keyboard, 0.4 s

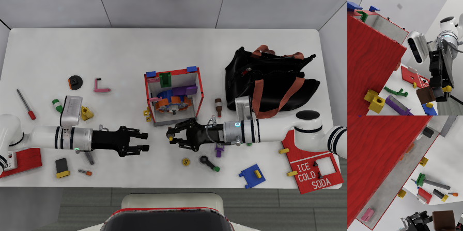R 0 682 122, -95 31 0, 19 60 -77, 24. L -87 696 108, 96 29 -1, 15 -50 -85, 36. Camera 866, 0 97 25, 100 0 0

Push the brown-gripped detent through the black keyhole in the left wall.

R> f3 s1 i15 q5 x24 L> w1
